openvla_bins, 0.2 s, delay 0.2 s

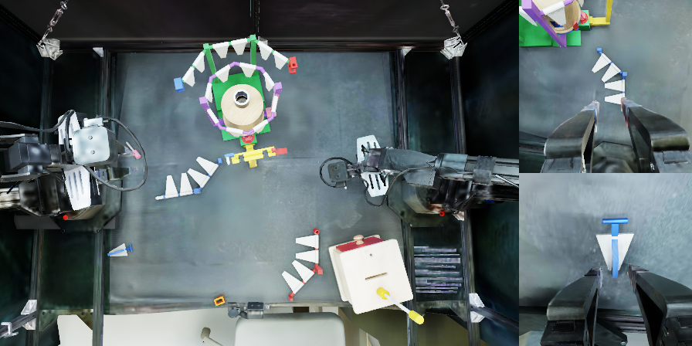R 299 -13 845, 10 7 99, -19 -98 8, 26. L -242 -21 557, 50 -2 87, 21 97 -10, 21. Camera 857, 2 -9 -100

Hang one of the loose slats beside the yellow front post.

128 128 128 128 128 127 0 128 128 128 128 128 128 90
